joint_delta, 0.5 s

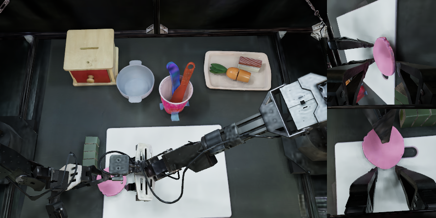R joints 12 32 5 -20 18 30, -96 95 19, -1 58 -81, 100 0 -1, 34. L joints -37 -2 67 121 31 -59, -96 165 43, 0 -74 -67, 5 67 -74, 46. Camera -279 8 909, 41 -2 -91, -3 -100 1

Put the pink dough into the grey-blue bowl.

R500502501497503499499 L519490479507497506454
